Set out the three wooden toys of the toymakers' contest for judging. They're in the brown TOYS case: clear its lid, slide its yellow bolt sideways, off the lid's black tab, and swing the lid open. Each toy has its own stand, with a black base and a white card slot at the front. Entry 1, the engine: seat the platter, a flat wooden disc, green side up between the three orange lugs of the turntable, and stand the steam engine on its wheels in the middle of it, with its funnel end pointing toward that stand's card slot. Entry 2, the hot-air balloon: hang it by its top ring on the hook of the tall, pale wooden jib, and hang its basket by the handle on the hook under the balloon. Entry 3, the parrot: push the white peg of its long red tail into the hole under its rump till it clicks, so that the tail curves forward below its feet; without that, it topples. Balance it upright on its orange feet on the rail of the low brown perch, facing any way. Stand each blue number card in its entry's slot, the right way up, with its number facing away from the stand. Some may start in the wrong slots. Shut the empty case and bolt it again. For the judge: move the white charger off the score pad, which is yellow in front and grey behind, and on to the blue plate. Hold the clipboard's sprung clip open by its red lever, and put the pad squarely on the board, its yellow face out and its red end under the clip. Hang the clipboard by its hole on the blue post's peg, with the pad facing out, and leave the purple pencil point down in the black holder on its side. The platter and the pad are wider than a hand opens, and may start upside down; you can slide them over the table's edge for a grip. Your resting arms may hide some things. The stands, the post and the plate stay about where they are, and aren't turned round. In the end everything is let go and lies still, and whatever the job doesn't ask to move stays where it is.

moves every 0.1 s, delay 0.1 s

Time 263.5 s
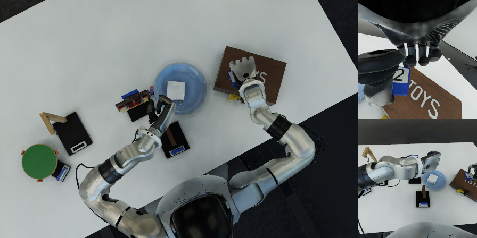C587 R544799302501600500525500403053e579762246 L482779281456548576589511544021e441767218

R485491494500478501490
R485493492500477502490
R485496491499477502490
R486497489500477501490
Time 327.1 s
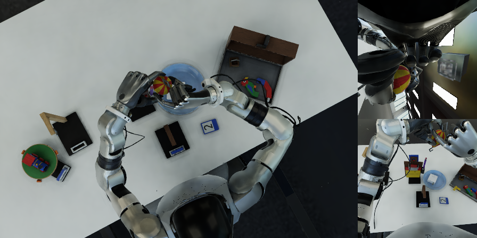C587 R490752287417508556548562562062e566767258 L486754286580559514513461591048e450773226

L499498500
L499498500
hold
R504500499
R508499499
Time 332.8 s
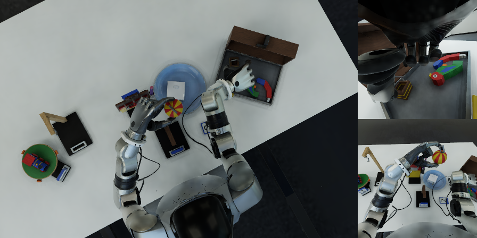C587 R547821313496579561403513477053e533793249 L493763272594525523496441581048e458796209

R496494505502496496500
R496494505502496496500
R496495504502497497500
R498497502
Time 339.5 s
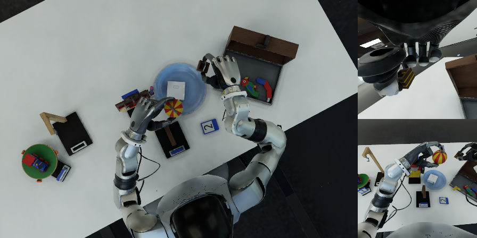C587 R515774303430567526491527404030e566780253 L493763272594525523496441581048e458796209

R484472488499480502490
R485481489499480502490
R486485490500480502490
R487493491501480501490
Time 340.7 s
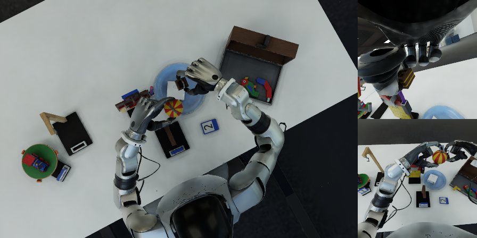C587 R501774292433572481554529421030e564780254 L493763272594525523496441581048e458796209

R500503501501496502490
R501500502500498503490
R501500502500498503490
R501501502501498503490
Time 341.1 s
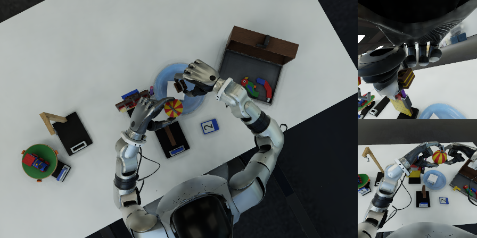C587 R500777291436573478559530425030e564781253 L493763272594525523496441581048e458796209

R501502502501497502490
R501500503501498503490
R502497504500500503490
R502494504500501504490
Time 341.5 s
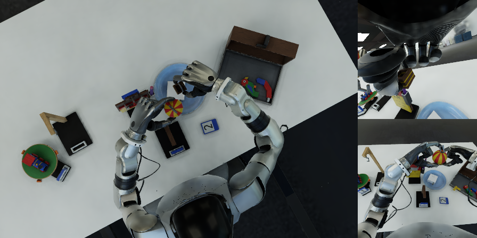C587 R500779290437574476563530428030e564782253 L493763272594525523496441581048e458796209

R503494504500502503490
R503494504500502503490
R503493505500502503490
R503494504500502503490
R502496503
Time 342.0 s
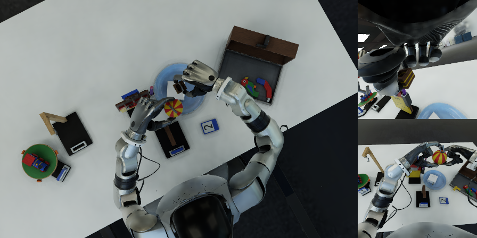C587 R500779291436574477562531428030e564782253 L493763272594525523496441581048e458796209

R500497501
hold
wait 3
R500500498499498500490
R500501496499496500490
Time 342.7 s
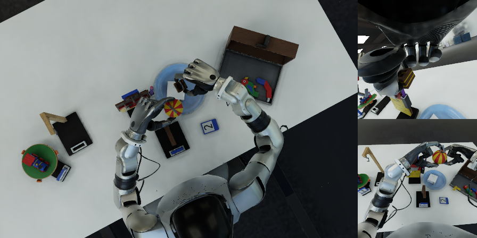C587 R500778291435573477561532427030e564782253 L493763272594525523496441581048e458796209

R499503491499492498490
R499504488500489497490
R499506485499487497490
R500507485499487496490
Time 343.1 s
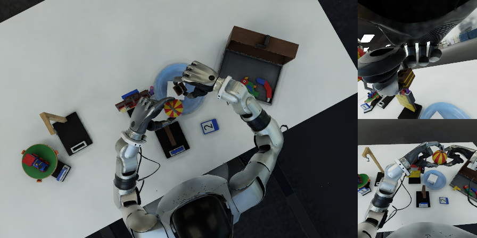C587 R500779288438573471567530433030e564782253 L493763272594525523496441581048e458796209

R500505488499490497490
R500504490500491497490
R500505491500492498490
R500505491499492497490
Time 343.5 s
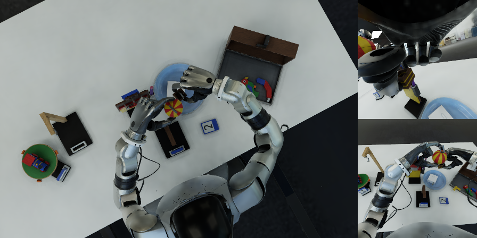C587 R500780284444574463576528441030e564781253 L493763272594525523496441581048e458796209

R500504492499493498490
R500503493499494498490
R500503493500494498490
R500503495500496498490
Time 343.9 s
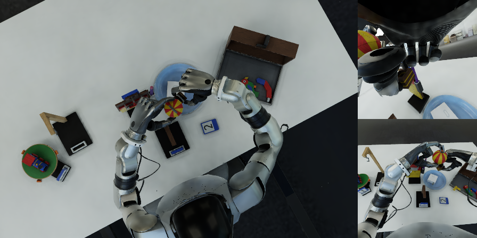C587 R500781282448575459580526447030e564781254 L493763272594525523496441581048e458796209

R500502497
R500501498
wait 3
R499501498
R498500497
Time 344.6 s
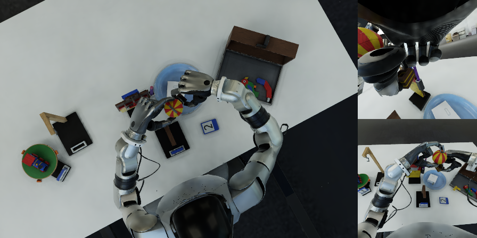C587 R500782281450575458582525449030e563781254 L493763272594525523496441581048e458796209

R496500495
R495500494
R494501494
R494502494
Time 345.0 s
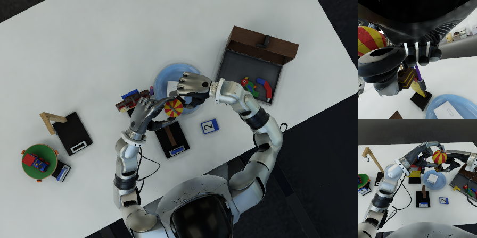C587 R498781280450576457582525449030e563781254 L493763272594525523496441581048e458796209

R495503495
R496503496
R497504497
R497504498
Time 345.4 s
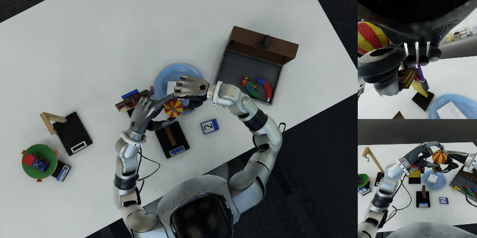C587 R497781278450575457582525449030e563782254 L493763272594525523496441581048e458796209

R497506498
R497507498
R497509498
R497509498
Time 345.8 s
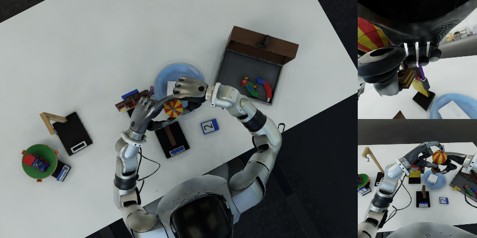C587 R496783277450575457582525449030e563782253 L493763272594525523496441581048e458796209

R498509499500500499490
R498509499
R499508500
R500507501
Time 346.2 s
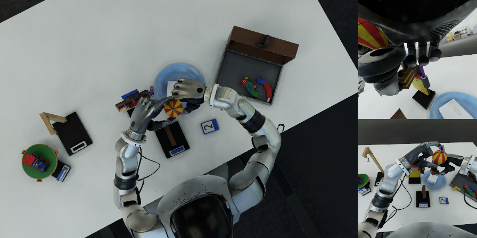C587 R495785276451575457583525449030e563783253 L493763272594525523496441581048e458796209

R500506501
R500505501
R500505500
R501504500
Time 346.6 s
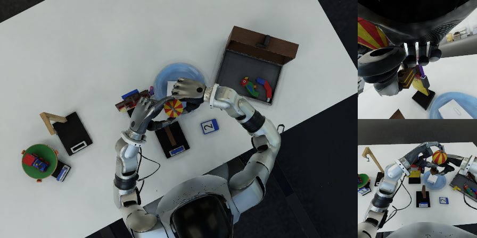C587 R495785277450575457582526449030e563783253 L493763272594525523496441581048e458796209

R500504500
R500504500
R501503500
R501503500
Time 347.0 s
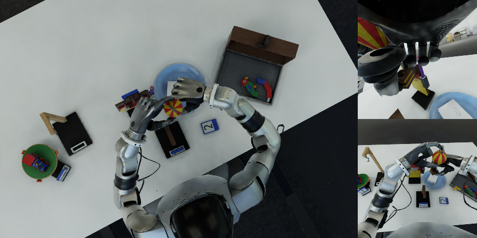C587 R495786277450575457582526449030e562784253 L493764272594526523496442581048e458796209

R501502500
R501502500 L500498500
L500498500
L500498500
L500498500
L500498500
R500500500500500500514 L500498500
R500499500 L500498500
R500498499500500500511
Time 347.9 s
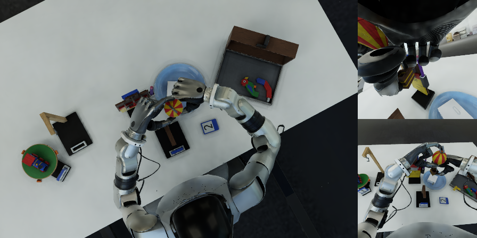C587 R495787276452576456583523449034e563784252 L493763272594525524495441580048e458796209

R499493500 L500502500
R498492501501500503512 L500504500
R498492500501499503512 L500504500
R499491501501499503508 L499503500
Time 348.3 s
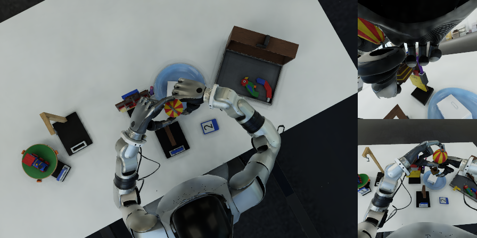C587 R495788276453576456583522449044e563784252 L494763272594525523496441580048e458796209

R499491501 L499503500
R501489503502500503500
R504489506
R511486511
